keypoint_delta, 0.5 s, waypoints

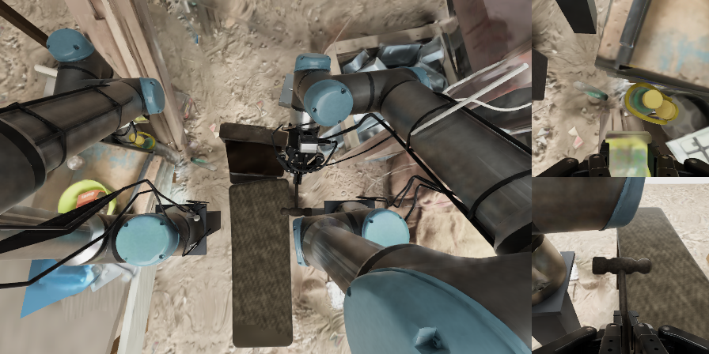R 96 674 70, -2 68 -73, -100 0 3, 10. L -420 767 294, -3 99 -12, -100 -4 -4, 41. Camera 1206, 1 99 11, 100 -1 0

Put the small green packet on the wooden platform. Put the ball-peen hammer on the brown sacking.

R424506327496504504516504502 L409475420545502507466498503
